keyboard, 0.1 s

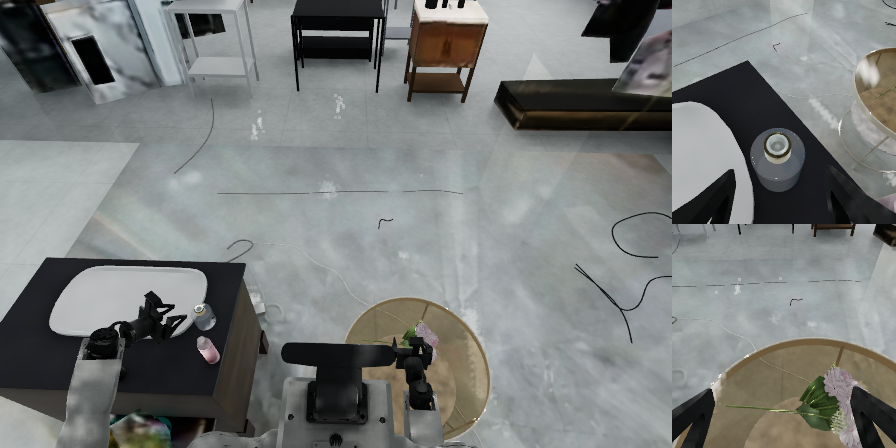R 249 1174 496, 1 35 94, 100 2 -2, 89. L -481 986 505, 52 51 68, 80 -1 -60, 58. Camera 1464, 0 75 66, 100 0 0

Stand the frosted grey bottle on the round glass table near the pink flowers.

L> d6 f12 w8 k1 j1 x1
